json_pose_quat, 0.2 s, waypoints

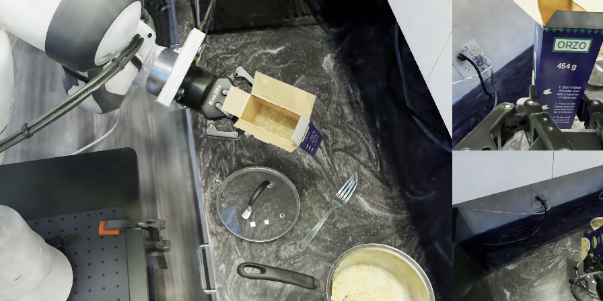R 449 165 206, 81 -57 -13, -56 -69 -45, 40. Camera 286 -337 943, 9 52 -85, 98 -18 0
{"arm": {"position": [0.449, 0.165, 0.206], "rotation": [0.049, 0.644, -0.388, 0.658], "gripper": 0.040}}

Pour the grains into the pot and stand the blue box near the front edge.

{"arm": {"position": [0.434, 0.227, 0.131], "rotation": [0.160, 0.701, -0.314, 0.620], "gripper": 0.000}}
